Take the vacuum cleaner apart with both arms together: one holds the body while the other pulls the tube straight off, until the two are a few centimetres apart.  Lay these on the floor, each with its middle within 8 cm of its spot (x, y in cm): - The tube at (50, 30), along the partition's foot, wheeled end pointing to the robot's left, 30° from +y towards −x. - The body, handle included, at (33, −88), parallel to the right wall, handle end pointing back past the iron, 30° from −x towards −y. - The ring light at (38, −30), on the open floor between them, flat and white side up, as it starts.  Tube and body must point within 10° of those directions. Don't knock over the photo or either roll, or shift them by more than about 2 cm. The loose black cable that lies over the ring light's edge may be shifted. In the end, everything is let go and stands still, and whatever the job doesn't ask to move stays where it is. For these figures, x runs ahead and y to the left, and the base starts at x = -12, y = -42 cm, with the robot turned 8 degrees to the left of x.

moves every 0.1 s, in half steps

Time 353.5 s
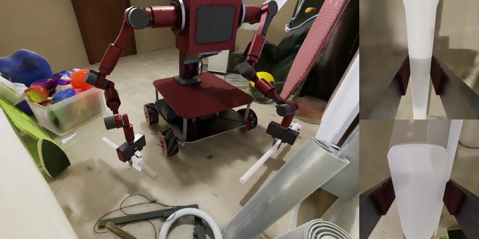C535 R434694423500600501447501415056e390603486 L650698460500600500568500426026e605599519 E500568

B514497521
B514498522
B514498522
B514498522
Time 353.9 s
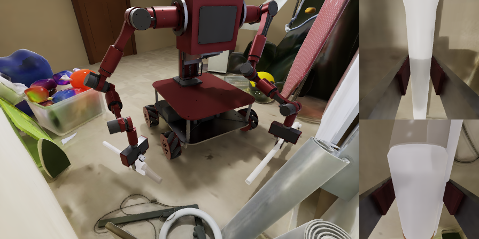C535 R439694417500600501450501414056e393603478 L654698462500600500570500429026e607599519 E500568

B514497522
B514497522
B514497521
B510497516
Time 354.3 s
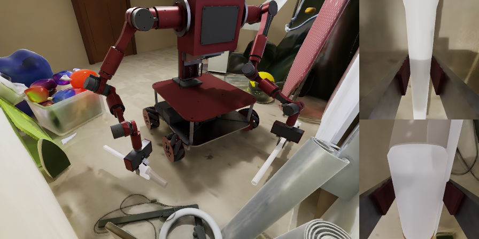C535 R446694409500600501454501411056e397603468 L658698463500600500573500432026e609599519 E500568

B506498510
B503498505
hold
hold
